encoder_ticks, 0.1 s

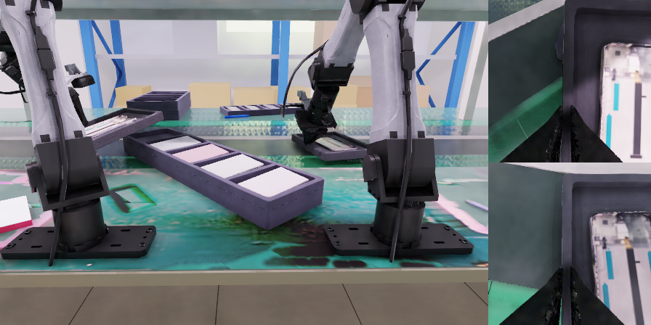R joints 2 113 71 -16 -5 -7, 476 -201 37, 54 9 -84, 17 -98 1, 11. L joints 37 112 88 -56 37 70, 380 396 110, 47 -41 -78, -60 -80 5, 11. Camera -402 3 263, 95 -2 -32, -2 -100 0
2071,3329,2858,1871,1997,1969,11,2474,3323,3052,1407,2474,2842,11

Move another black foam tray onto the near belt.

2021,3287,2873,1859,1973,1937,0,2475,3363,3139,1431,2414,2712,0
